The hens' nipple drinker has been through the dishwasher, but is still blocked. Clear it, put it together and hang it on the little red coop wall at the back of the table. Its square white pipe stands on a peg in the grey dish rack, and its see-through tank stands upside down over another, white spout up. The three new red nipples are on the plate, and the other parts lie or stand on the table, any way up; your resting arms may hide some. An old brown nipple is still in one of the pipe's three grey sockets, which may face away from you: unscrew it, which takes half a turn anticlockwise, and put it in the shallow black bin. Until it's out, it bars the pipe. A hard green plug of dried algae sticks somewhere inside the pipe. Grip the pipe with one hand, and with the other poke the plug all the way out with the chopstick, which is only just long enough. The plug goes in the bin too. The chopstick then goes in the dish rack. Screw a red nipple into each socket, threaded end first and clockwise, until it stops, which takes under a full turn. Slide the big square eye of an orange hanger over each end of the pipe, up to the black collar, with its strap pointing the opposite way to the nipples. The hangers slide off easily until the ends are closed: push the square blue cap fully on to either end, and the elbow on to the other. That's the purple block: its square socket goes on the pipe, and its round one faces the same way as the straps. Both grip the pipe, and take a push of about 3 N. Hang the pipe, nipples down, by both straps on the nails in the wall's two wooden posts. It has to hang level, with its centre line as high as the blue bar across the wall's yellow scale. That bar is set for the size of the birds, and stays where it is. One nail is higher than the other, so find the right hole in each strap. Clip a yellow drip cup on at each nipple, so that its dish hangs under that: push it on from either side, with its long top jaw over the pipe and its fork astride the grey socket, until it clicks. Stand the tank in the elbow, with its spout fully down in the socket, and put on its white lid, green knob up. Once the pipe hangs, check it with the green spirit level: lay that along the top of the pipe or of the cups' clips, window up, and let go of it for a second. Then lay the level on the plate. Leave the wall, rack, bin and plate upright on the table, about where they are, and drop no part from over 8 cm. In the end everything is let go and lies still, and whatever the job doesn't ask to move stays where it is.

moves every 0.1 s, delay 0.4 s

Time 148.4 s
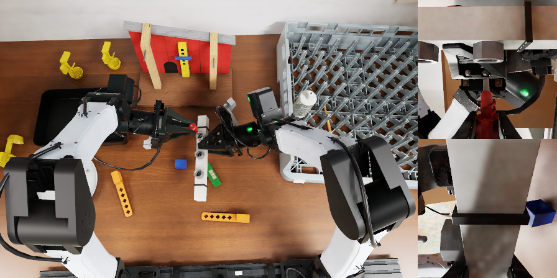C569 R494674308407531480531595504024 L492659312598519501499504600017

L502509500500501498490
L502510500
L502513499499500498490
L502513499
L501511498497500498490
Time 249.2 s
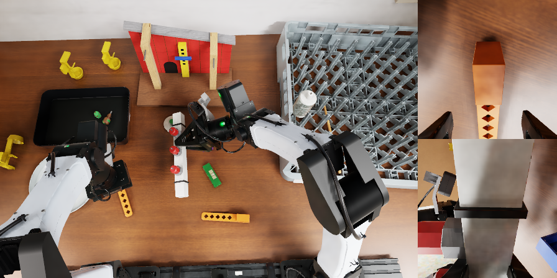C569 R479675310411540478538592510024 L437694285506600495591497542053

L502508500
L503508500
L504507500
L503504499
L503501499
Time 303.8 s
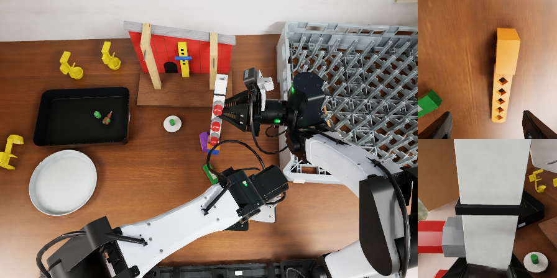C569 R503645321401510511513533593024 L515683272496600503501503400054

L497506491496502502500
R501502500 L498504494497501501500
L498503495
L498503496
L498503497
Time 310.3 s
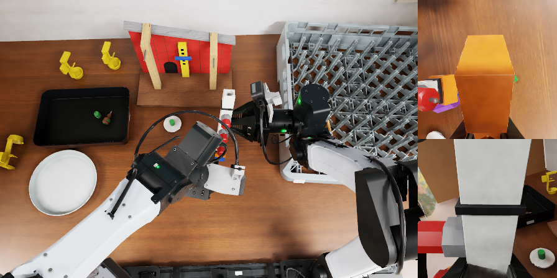C569 R507649316400506503504527596024 L503663293535590525489530405020

L497462515511511484490
L499456516513512483490
L498452517513513482490
L498455516512512483490
L499456516513512482490
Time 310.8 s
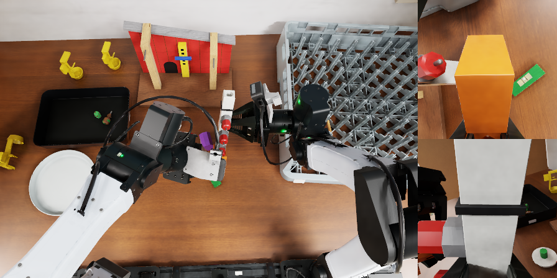C569 R507649316400505502504527596024 L497655301551581530489541410020

L499459517512513482490
L499464514510511484490
L499461515511512483490
L498459515511512482490
L497462514510511484490
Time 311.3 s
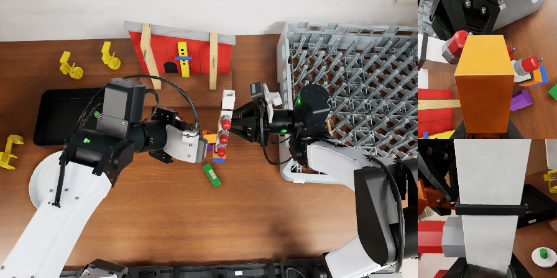C569 R507650316400505502504527596024 L493640310568564536490556418020

L500462514510512483490
L503461517512512482490
L512468517511512481490
L521478512508512482490
L529490508502511484490
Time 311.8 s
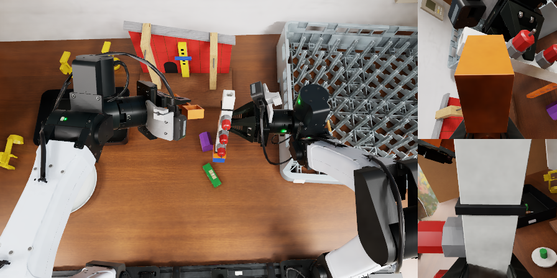C569 R507650316400505502504527596024 L490628319581546537495568427020

L533503506497511485490
L538513505494510487490
L537518507492509488490
L534517507491508489490
L530517506491507490490
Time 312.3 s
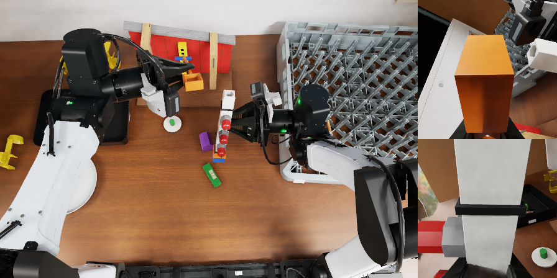C569 R507650316400505502504527596024 L495616330592518536503586449020

L525517504490506492490
L520519500490505494490
L516518499491504496490
L514518498492503497490
L512517497493503497490
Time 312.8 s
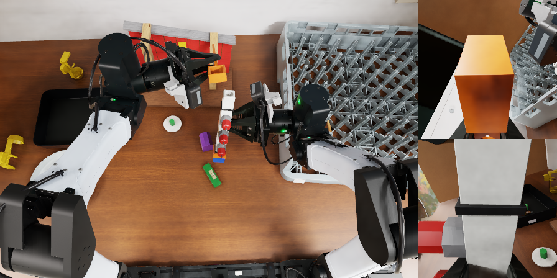C569 R507650316400505502504527596024 L507618336596502528512588454020

L510518496494502498490
L508519495493502499490
L506518494494502500490
L506517494494502500490
L506514494495502500490
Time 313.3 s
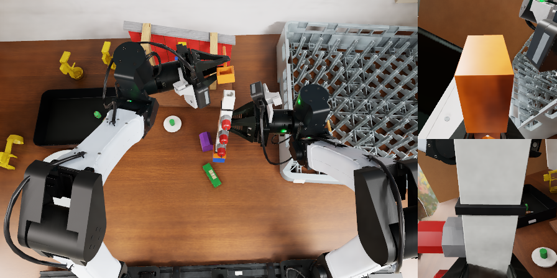C569 R507650316400505502504527596024 L511622337597497525515587452020

L506512494495501500490
L506510494495501500490
L505508495496501500490
L505507495496501500490
L505507495496501500490
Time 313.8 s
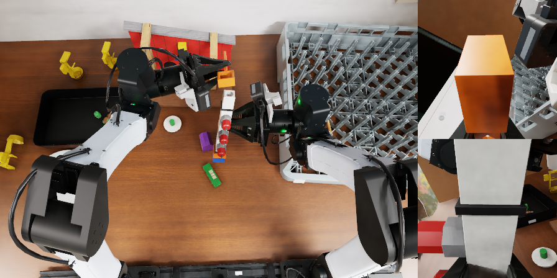C569 R507650316400505502504527596024 L511625337597497524515586451020

L504505496497501500490
L502502498
hold
hold
hold
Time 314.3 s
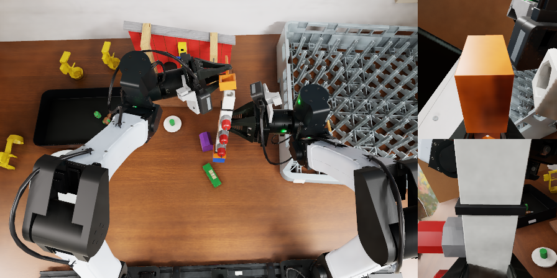C569 R507650316400505502504527596024 L512627335597498523514584448020

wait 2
L498502501500499501490
L495504502
L495504502
L495505501500499502490
L496508500
L496507500
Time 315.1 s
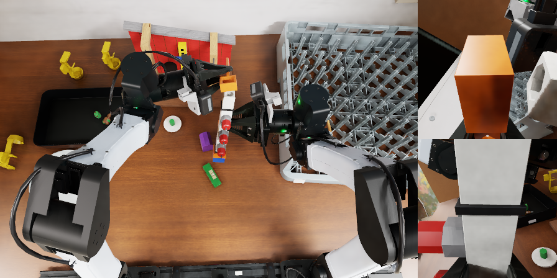C569 R507650316400505502504527596024 L512628335597499523514584447020

L497505500
L497505500
L497506500
L497505500
L497504501
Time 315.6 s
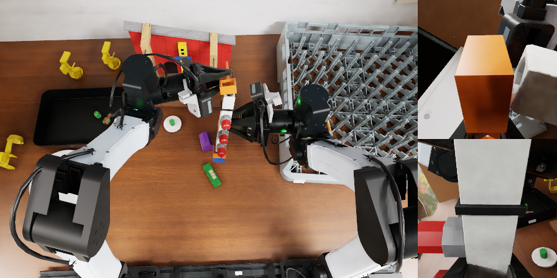C569 R507650316400505502504527596024 L512630335597500523513583445020

L497504501
L497503502
L497503502
L497503502
L497503502
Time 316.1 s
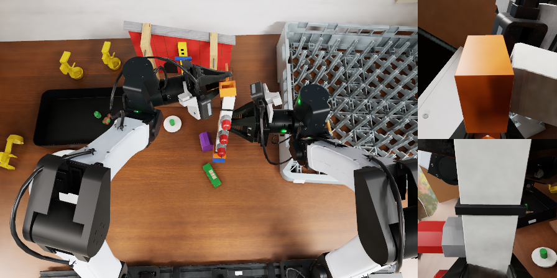C569 R507650316400505502504527596024 L512631334597500523513583446020

L497502502
L497502501
L497502502
L498502502
L499501501
hold
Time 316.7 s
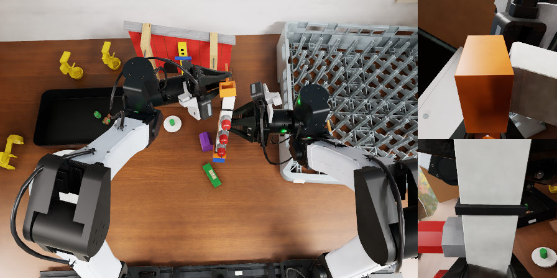C569 R507650316400505502504527596024 L512631334597500523513583446020

hold
L503500497
L506499495
L506499494
L508499492
L509498490
L508497490
R500497500 L510496488
R500497500 L512495486
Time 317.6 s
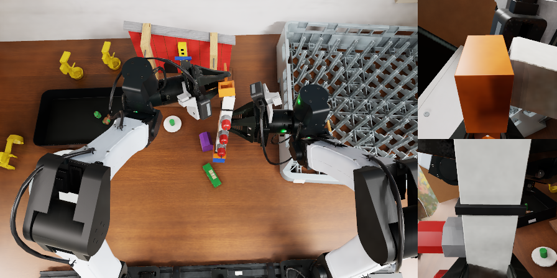C569 R507650316400506502504528596024 L511632335597500524513583446020

R499497500 L512495486
R499497500 L512495486501503501490
R499497499 L511495486502504501490
R499497500 L511495486502504501490
R499497500 L511495486502504500490
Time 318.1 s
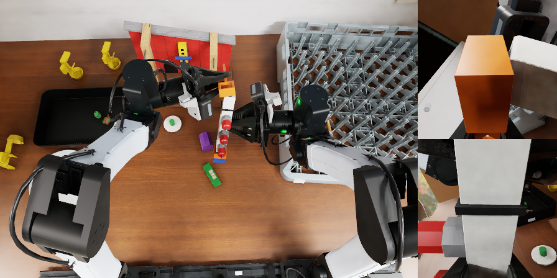C569 R507650316400506503504528596024 L511632335596501527515583446020

R499497500 L511495486502504500490
R499497500 L509496488501504500490
R499497501 L506496492501503500490
R500497502 L504494493
R500497502 L504494494
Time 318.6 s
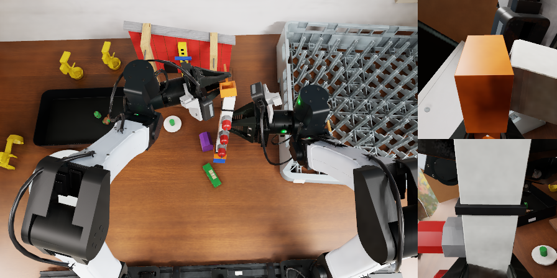C569 R507650316400506502504528596024 L513632334596501527514583446020

R500498502 L504494494
R500498502 L504495495
R500498503 L502496496
R499498503 L499498497
R499498502 L499499498501502501490
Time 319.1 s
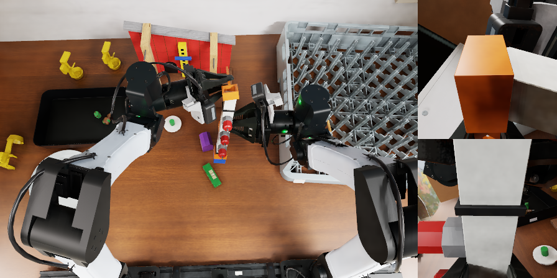C569 R508650315400505501503528596024 L513632333596501526513584447020

R500498503 L499500498502502502490
R500498503 L498499498506504505490
R499498503 L498499499510505507490
R499498503 L498497500515507509490
R500498503 L497496501518507510490
R500498504 L496497502520507510490
R499498504 L495498503520506509490
R499498504 L495502503517505506490
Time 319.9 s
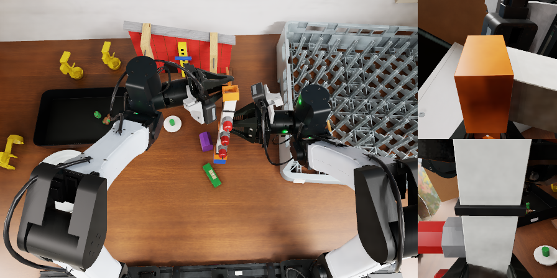C569 R508650315400505501502527596024 L513633333597508524506585448020

R500498504 L494505503514504504490
R500498504 L494506503509502502490
R500498504 L494506503505501500490
R500500503 L494508503
R500502502 L494509502
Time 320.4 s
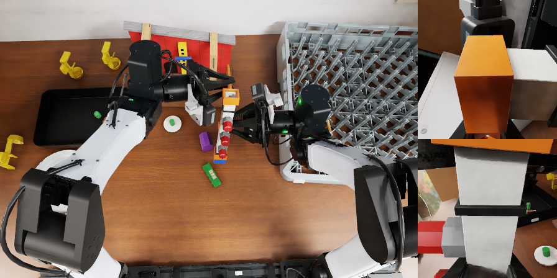C569 R508650315400505500502527596024 L514634331597517519492592461020

R500502501 L494511502
R500502501 L494511502
R500502501 L494510502497501499490
R500502501 L494509502497501499490
R500502501 L494508502497501499490
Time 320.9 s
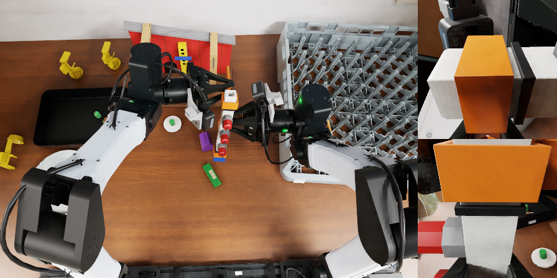C569 R508649316400505502503526597024 L513635331597517520491594467020

R500502501 L494508502497501499490
R500502501 L494508502497501499490
L494508502497501499490
L494508502497501499490
L495508502497501499490
R500502501 L495508502497501499490
L499504500498501500490
L504499498500501500490
L503499498500501500517
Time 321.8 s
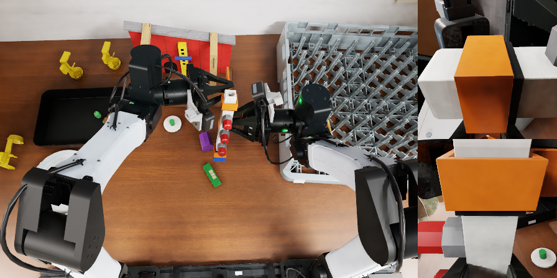C569 R508649316400505502503526597024 L513636331597516520491594467020

L503499498500501500517
R500502499 L502499499500501500512
R500502495 L498497501
R500502495 L498497501
R500502495 L498497501
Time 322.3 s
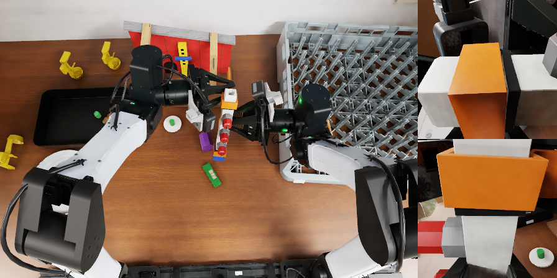C569 R508649317400506505506526596024 L515637330597517519490594467035

R500502495 L486496501
R500502495 L473495500500499499500
R500501496500498499490 L461493498500498500500
R501501498501499499490 L453492497499497500500
R502497501507499499490 L456496500498494502540
R504495504511500498490 L463503501497492504540
R506494507514500497490 L476511502493489507519
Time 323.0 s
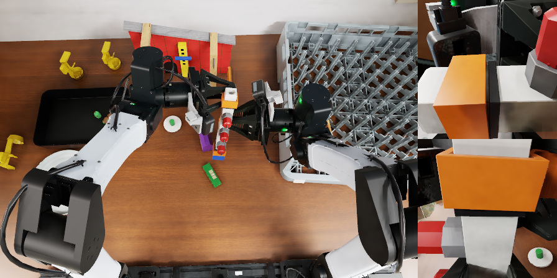C569 R508650317400506504506529595024 L511637328597518517489593464036

R507492509519500497490 L485517503490486509500
R510488512524501497490 L488521507487482512500
R511487513526501496490 L488524509484480513500
R512488513526501496490 L488525510483479513500
R511487514528500495490 L489526509482479513500
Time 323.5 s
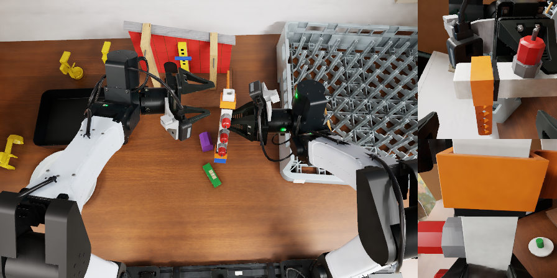C569 R508653318401511504507530595024 L501638324595524519487588455075

R512487514528500495490 L488527509482478514500
R512488514528500495490 L487527509481478514500
R512489514527500495490 L486527510482478514500
R512491514525499495490 L486526510482478514500
R511492514524499495490 L486525510482478514500
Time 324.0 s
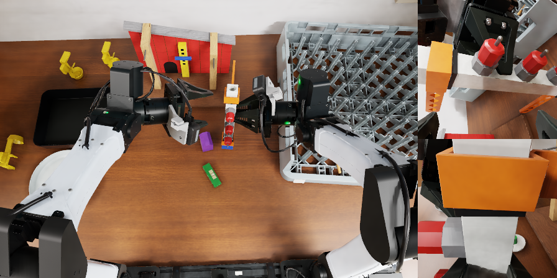C569 R511653324402518510512511599024 L501647323586543527484574434075

R511493515524499495490 L487523510483478514500
R511497515522500495490 L487520513484477513500
R512499515520500495490 L487519515485477513500
R512502515519500495490 L487519516485477513500
R512503515518499495490 L487523516484478514500
